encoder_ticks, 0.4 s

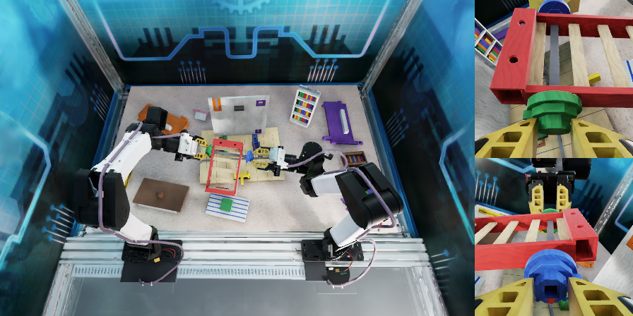R joints 21 92 25 67 -58 -23, 268 -47 181, 18 98 -1, 91 -16 38, 21. L joints -6 90 63 -45 61 95, 296 123 183, 5 -88 -47, -91 15 -38, 21. Camera -152 -7 942, 48 2 -88, 0 -100 -2
2289,3099,2330,2805,1388,1785,21,1975,3069,2767,1532,2738,3130,21

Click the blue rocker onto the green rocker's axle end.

2322,3113,2350,2799,1421,1785,0,1974,3068,2766,1532,2738,3129,0
